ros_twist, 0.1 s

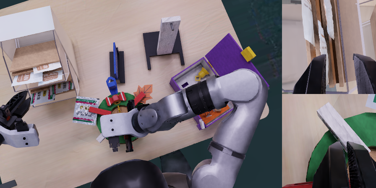R 184 14 143, 12 62 -77, 98 -19 1, 3. L 312 171 225, 61 -63 -48, -49 17 -85, 20. Camera 93 -26 968, 19 -7 -98, -34 -94 0

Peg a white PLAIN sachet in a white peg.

right_twist: {linear: {x: 0.064, y: -0.061, z: 0.026}, angular: {x: -0.20, y: -0.10, z: 0.16}}
right_gripper: {position: 0.014}
left_twist: {linear: {x: 0.034, y: 0.011, z: 0.037}, angular: {x: 0.06, y: 0.19, z: 0.26}}
left_gripper: {position: 0.020}
